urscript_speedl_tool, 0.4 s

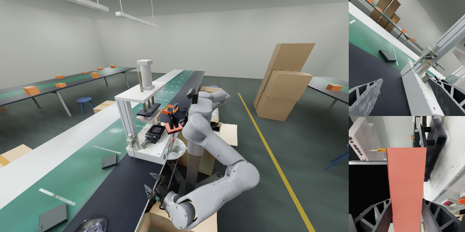R 37 645 897, -88 0 -48, 0 100 0, 30. L -144 650 366, -75 12 64, 41 -68 61, 66. Camera 857, 0 52 85, 100 0 0

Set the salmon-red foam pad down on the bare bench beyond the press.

speedl(in_tool([-0.038, 0.000, 0.046, 0.00, -0.08, 0.00]), a=5) # right
rq_move(198) # right
speedl(in_tool([-0.016, 0.023, 0.001, 0.00, 0.04, -0.17]), a=5) # left
rq_move(51) # left
